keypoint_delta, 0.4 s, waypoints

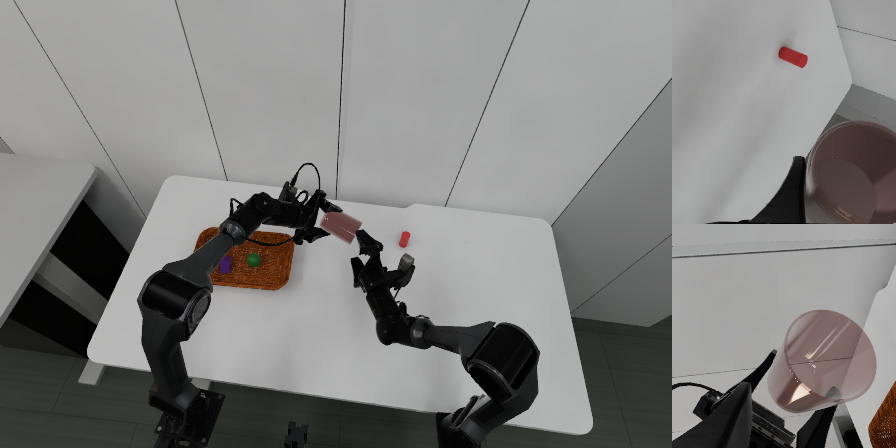R 75 806 471, -34 12 93, -5 99 -15, 99. L 5 798 548, 74 60 32, 41 -77 50, 62. Camera 1079, 2 83 56, 100 -2 0

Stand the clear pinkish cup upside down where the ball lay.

R557499547442596493565568453 L541557472464550490474482564
